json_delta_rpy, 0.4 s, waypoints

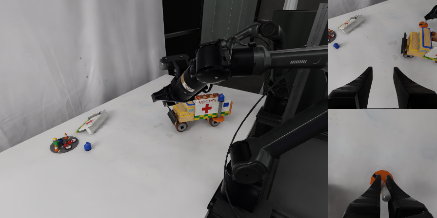R 410 -113 101, 48 12 -87, 23 -97 0, 7. L 239 253 239, 63 -36 -68, -49 -87 1, 35. Camera -47 715 497, 50 -73 -47, -83 -56 0

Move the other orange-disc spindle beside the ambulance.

{"right": {"position": {"x": -3.0, "y": 3.9, "z": -17.3}, "rotation": {"roll": 0.2, "pitch": -0.2, "yaw": 1.1}, "grip": 0.00}, "left": {"position": {"x": 0.2, "y": -0.5, "z": 0.4}, "rotation": {"roll": -0.1, "pitch": 0.0, "yaw": -0.1}, "grip": 0.36}}
